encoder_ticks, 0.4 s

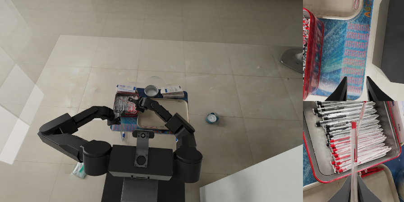R joints -44 6 54 -79 -26 26 66, 480 91 94, 36 43 -83, 93 -24 27, 8. L joints 47 -61 -68 107 59 -36 -52, 333 206 101, 7 -43 -90, -99 -15 0, 26. Camera -180 -43 1248, 52 2 -85, 7 -100 1
1545,2114,2659,1144,1748,2339,2800,8,2586,1359,1270,3269,2715,1641,1457,26

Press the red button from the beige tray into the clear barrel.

1519,2001,2638,1273,1721,2262,2840,4,2586,1358,1266,3267,2724,1645,1441,26
